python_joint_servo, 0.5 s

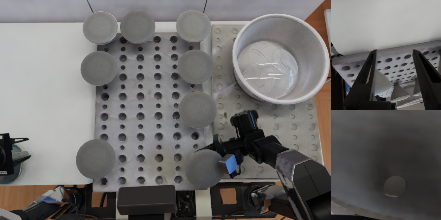R joints 20 91 -26 8 69 -99, 132 -121 66, -23 91 -36, 85 37 38, 32. L joints 40 82 -75 79 -23 -52, 168 390 138, 25 -29 -92, 97 8 24, 47. Camera 126 -9 868, 20 -1 -98, -2 -100 1
right.servo_j([0.346, 1.595, -0.453, 0.148, 1.207, -1.735])
right.gripper.move(0.032)
left.servo_j([0.699, 1.423, -1.304, 1.370, -0.394, -0.914])
left.gripper.move(0.047)

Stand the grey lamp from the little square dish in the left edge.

right.servo_j([0.344, 1.595, -0.453, 0.151, 1.207, -1.740])
right.gripper.move(0.000)
left.servo_j([0.886, 1.546, -1.373, 1.404, -0.272, -0.915])
left.gripper.move(0.046)
